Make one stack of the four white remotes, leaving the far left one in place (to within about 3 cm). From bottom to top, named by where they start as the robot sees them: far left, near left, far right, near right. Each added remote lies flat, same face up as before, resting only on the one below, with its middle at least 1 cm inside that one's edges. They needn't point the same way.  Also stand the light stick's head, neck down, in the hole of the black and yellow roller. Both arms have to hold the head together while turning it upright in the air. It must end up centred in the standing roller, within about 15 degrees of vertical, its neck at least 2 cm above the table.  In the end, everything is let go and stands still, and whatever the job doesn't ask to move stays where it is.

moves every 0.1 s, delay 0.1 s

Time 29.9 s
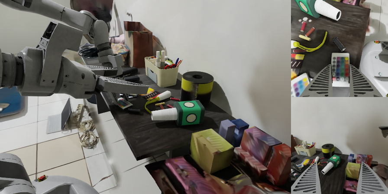C528 R491552371571535561565502424119e356504281 L473620463532589467428500431050e376497474

L506492524500485500490
L508489535500478500490
L507493544500473501490
L508498548500470501490
L506504541500474501490
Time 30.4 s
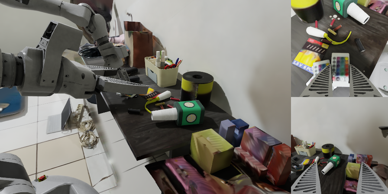C528 R491552371571535561565502424119e356504281 L478614482543588482462500408050e373496475

L503510531500480501490
L502512517500488501490
L500512507500494501490
L501508501e502510496
L500506499e501508496
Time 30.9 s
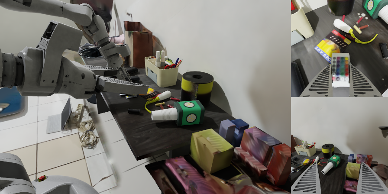C528 R491552371571535561565502424119e356504281 L480616493546588492482501402050e373498474

L497508494500501501516
L498505497500501501516
L500503498500500500512
hold
L501493498
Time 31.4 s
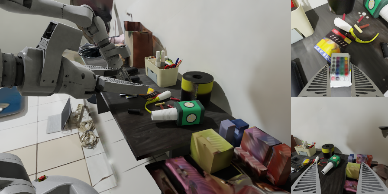C528 R491552371571535561565502424119e356504281 L479618492545589491482500402063e373499474

L500486499
L503471496
L506460492500498500500
L514465480501496499500
L519477469501495499500
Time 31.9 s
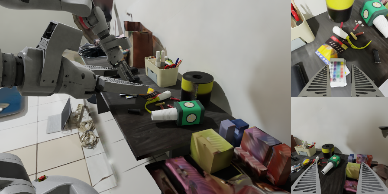C528 R491552371571535561565502424119e356504281 L483604488546588494485501401063e371498475

L522493452499495500500
L526502445499494500500
L527506440499494499500e521536475
L527506438498494499500
L526507437498494500500
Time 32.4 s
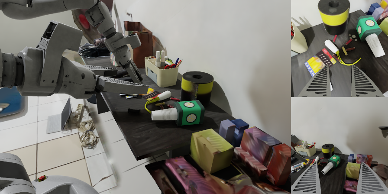C528 R491552371571535561565502424119e356504281 L497600465549587500498501400063e378508466

L527506437498493500500
L528505436497493499500
L528505435497494499500e527518460
L525504442498495499500e525510466
L525501454499495498500
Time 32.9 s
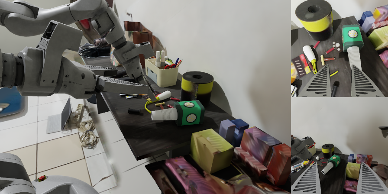C528 R491552371571535561565502424119e356504281 L511602439550586505511499401063e390520449

L517502466499496499500
L511501477
L506500491
L503500498
hold
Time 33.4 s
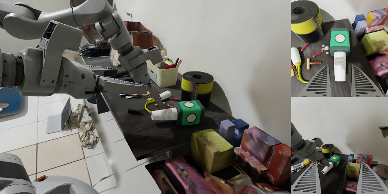C528 R491552371571535561565502424119e356504281 L515603429550586505514498401063e396521441

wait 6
L501503500
L503506500
L507514500500499500500
L511520501
Re503500494 L514525501499499499500e513486499
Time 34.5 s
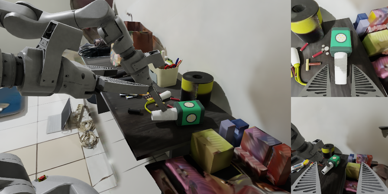C528 R491552371571535561565502424119e356504281 L518608429550586507515499401063e399519440

Re504499493 L516527502
R502503503502499502500 L515523505
R505507505504499504500 L513518502
R510513512509498508500 L509510500
R514517517513498512500 L506505499
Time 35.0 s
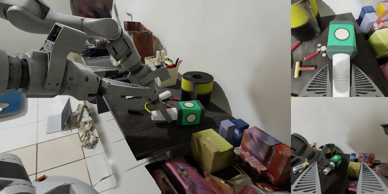C528 R492555373567535565566512426119e361511282 L524620430551586507516498401063e406512437

R518519521516497516500 L503502499500500500460
R519519524518496518500e540553517 L501500499500500500460
R520518525519496518500e544549517 L501499499500500500460
R520518525519496517500 L501499499500500500460
R520517524519496517500 L500494500500500500460
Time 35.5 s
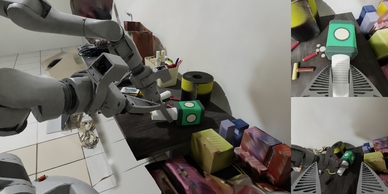C528 R500566384551531580559555441119e378533291 L525620430551586507516499401049e407510436

R520517523519496518500 L500489501
R520517523519495518500 L494480505
R520517523519495518500 L490471509
R522517522519496518500 L485470516501509500490
R522517522519496518500 L482471519502517500490
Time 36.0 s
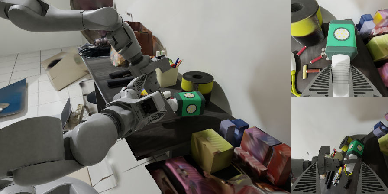C528 R509576395536515592538588471119e400547302 L523608433552585505511499401049e403510444

R522517522518496517500 L482475525503520500490
R522516523518496517500 L486476526503521500490e487465542
R520515525517496516500 L487478528504520499490e490460537
R521514524515496515500 L492474530504520498490
R521514525510497510500 L494475525504518498490
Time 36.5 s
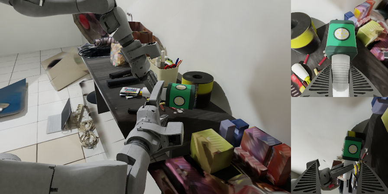C528 R517585406528495596509600503119e423551313 L514599440550586488471503404049e396499460

R522515526506499505500 L497475523504516498490
R518511521 L497482514502511499490
R514506515 L500486511501506499490
R508503507 L500493505500503499490
R504501502 L500497502
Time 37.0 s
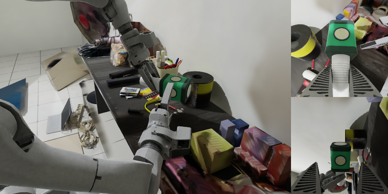C528 R523590416528490596504600509119e437550322 L512592447549586482455507411049e394488466

R502501500
R502501500
R502501500
R502501500
R501502500
hold
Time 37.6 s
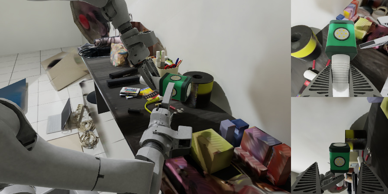C528 R524590416527491596504600509119e438549323 L512592447549585482455507411049e394488467

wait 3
R501500505
R502499509
R505498522499500501500
R507497532
R508494536
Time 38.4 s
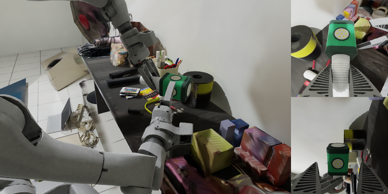C528 R526590425527493596503600507119e440548328 L512592447549585482455507411049e394488467

R509495536
R508495527
R505495518
R502498509500500500460
R500499504500500500460
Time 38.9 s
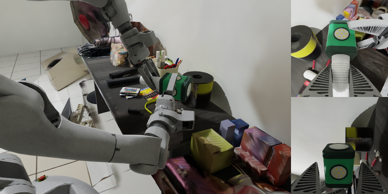C528 R529588435528492596504600507098e444546334 L512592447549585482455507411049e394488467

R499500501500500500460
R499499501500500500460
R499495502499499498460 L500496501499500498490
R498490502499499496460 L500493501498499495490
R497480504497498490490 L499487501497498490490
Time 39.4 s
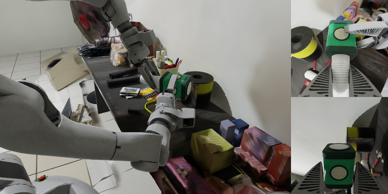C528 R529586435527492596507600506095e442547334 L513590447552583482456508411049e389490469

R495471506495497486490 L497481503495497486490
R493466507493496484490 L496478504494497484490
R491466508493496483490 L496478503493497483490
R491466508493496482490 L497478503493497483490
R491465508493496482490 L497477503493497483490
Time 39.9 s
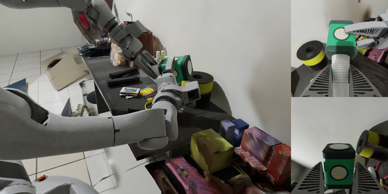C528 R528567439520495598536593498095e439548330 L513577450575563478463511408049e369498475

R491464507493496482490 L498475502493497482490
R491465507493496483490 L499476502493497482490e466523495
R491466508493496483490 L500475502493496482490e472524492
R491466508493496482490 L500476501493496482490
R491465508493496482490 L501473502494497482490
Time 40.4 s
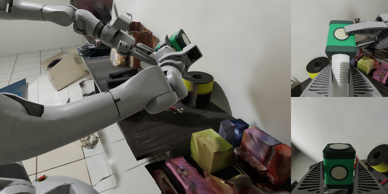C528 R525547443513501599564576491095e440548325 L513563451592532477473510404049e354508474

R491465509493496482490 L502472503494497482490
R491465509493496482490 L502471503493497482490
R491465508493496482490 L503470502493496482490
R491464508493496482490 L504469501493496482490
R492464508493496482490 L505468502493497482490
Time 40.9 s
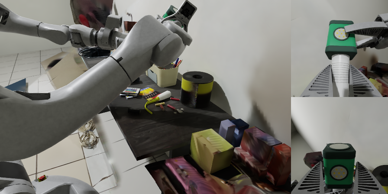C528 R521528448508508599586550489095e449546323 L514548453598499481481507402049e352518467

R492465508493497482490 L505467502493497482490e514528477
R491464508493497482490 L505465502493497481490e518528474
R491466508492496482490 L505467501492496481490
R492465508493496481490 L506464502493496481490
R492466508494497482490 L506464502494497482490
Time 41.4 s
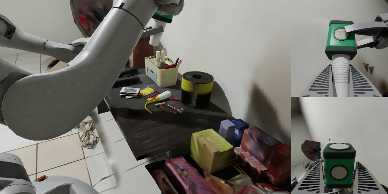C528 R516510452506518598598519490095e462539323 L516531456593465489489501401049e362529457

R493468507494497483490 L506465501494497483490
R495476505495498488490 L505473500495498488490
R498484502497499492490 L504481499497499492490
R499492501499499496490e510491494 L503489499499500496528
R500498500e506494492 L502494498500500499528
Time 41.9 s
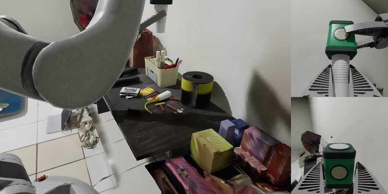C528 R514500455507523597600499493094e472532324 L518521457585448495491496400050e374532448

L496501499500500500525
L491509500500500500506
R498499500 L482523501500499502500
R498499500 L475533504500498504500
R504501502500501500490 L474546505500495511540
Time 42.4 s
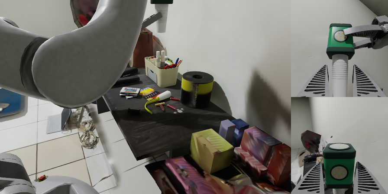C528 R514500455507523597600499493094e473530323 L511526457586449496493496400073e367534448

R509502503e504496495 L477555505500493516540e442513502
R521507508500503500490e504496497 L482560504499491521529e440508502
R532512511501506500490 L487562502498490524512
R539519513501508500490 L490556501499490524506
R540524515501509500490 L493551502500490524500
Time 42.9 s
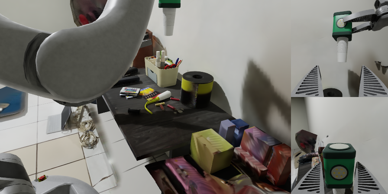C528 R525506459514523596599500486094e473531324 L503551460597481512512495401118e345536450

R540527515501510500490 L496539500500492521500
R537529515501510500490 L497529499501493518500e488499500
R535533515501510500490 L498517499500495512500e494501497
R533535514501510500490 L499510497500497507500
R530538513501510500490 L500505499500499503500
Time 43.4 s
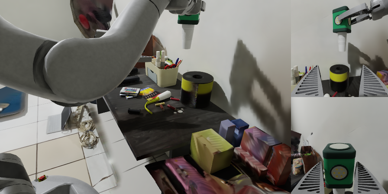C528 R545522467532522592595499468094e467534330 L502563461597507523524500403118e338535451

R529541513501510500490 L500503500
R525543512501510501490 L500502500
R523544511501509501490 L500502500
R516542509501505500490 L500502500
R512538506
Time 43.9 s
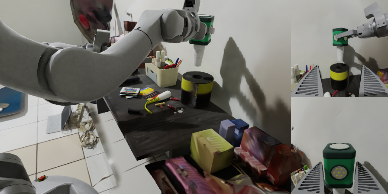C528 R558545472546521586588500453094e461538337 L502564460597507524524500403119e338535451

R507524504
R503514503
R500505502e495501505
R499501501e496501504
hold
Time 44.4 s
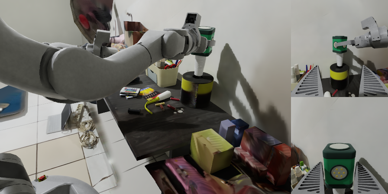C528 R560552473546520587588500453094e459538340 L502564461597508524524500403119e338535451

hold
hold
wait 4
R500503500
R500506500
R500507499
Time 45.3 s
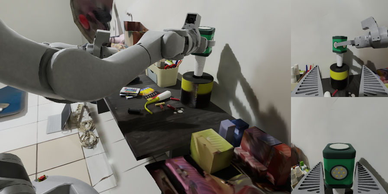C528 R560553473546520586588500453094e459538340 L502564460597508524524500403119e338535451

R499506500
R499506501
R499507501
R498508501
R498508502
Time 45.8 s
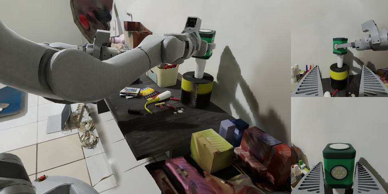C528 R561556472546520586588500453094e458538341 L502564461597508524524500403119e338535451

R497512502
R498515502
R498519502
R498521502
R498523502
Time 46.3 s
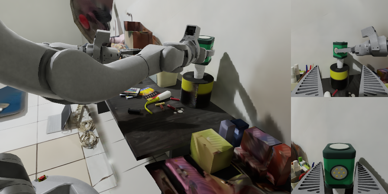C528 R560564472546520586588500453094e457539342 L502564461597508524524500403119e338535451

R498524502
R498524502
R499522502
R499519502
R499517502
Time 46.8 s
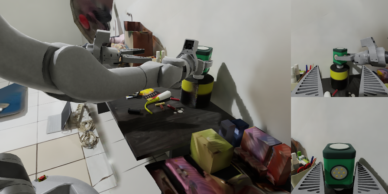C528 R560575473546520586588500453094e456538346 L502564461597508524524500403119e338535451

R499513501
R499510501
R499507501
R498506501
R498504501499501500527
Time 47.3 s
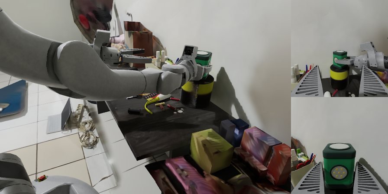C528 R560579473546520586588500453094e456536348 L502564461597508524524500403119e338535451

R499502501499501500527
R498501501500500500524
R498503501500499500505
R497502498
R497498496
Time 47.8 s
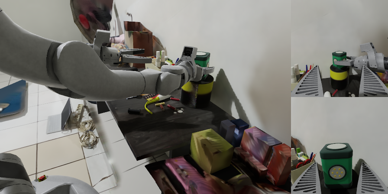C528 R559579473546520586588500453119e455538347 L502564461597508524524500403119e338535451

R494499487
R491498479
R488495470
R485493465
R485493467
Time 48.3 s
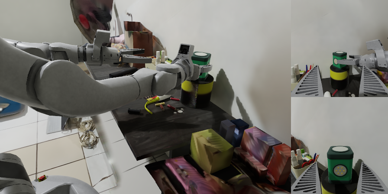C528 R554575464546519587588500453119e451543335 L502564461597508524524500403119e338535451

R487494471
R492495480
R495498486e491504489
R499499492e494502497
R498502498
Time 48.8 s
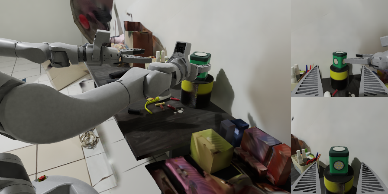C528 R550572455546520586588500453119e447547324 L502564461597508524524500403119e338535451

hold
hold
hold
hold
hold
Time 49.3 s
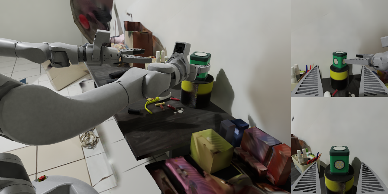C528 R550572455546520586588500453119e446547324 L502564461597508524524500403119e338535451

hold
hold
hold
hold
hold
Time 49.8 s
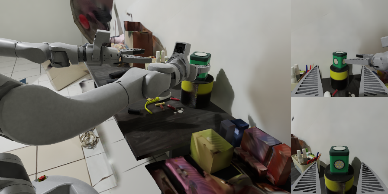C528 R550572455546520586588500453119e446547324 L502564461597508524524500403119e338535451

hold
hold
hold
hold
hold
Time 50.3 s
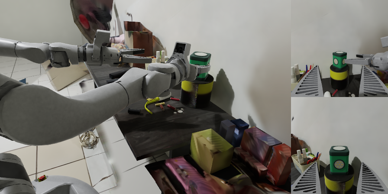C528 R550572455546520586588500453119e446547324 L502564461597508524524500403119e338535451

done
